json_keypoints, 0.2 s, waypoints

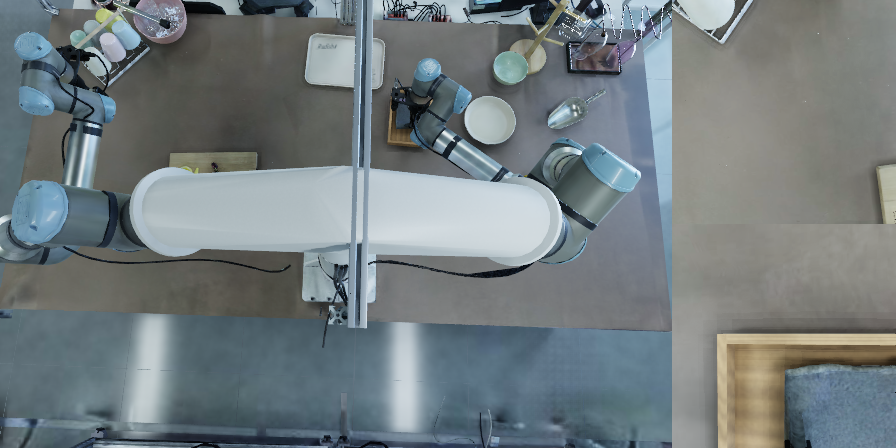R 531 -260 45, -16 0 -99, 99 -6 -16, 9. L 457 807 288, -2 3 -100, -8 -100 -3, 88. Camera -183 14 1632, 20 0 -98, 3 -100 1
{"right": {"points": [549.8, -259.6, 163.4, 516.7, -258.9, 47.1, 545.4, -260.7, 42.6]}, "left": {"points": [459.5, 803.7, 408.4, 453.0, 753.7, 286.9, 462.0, 860.9, 290.0]}}

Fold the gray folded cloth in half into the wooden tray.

{"right": {"points": [610.1, -262.4, 191.1, 556.5, -259.2, 83.3, 575.0, -260.5, 75.9]}}
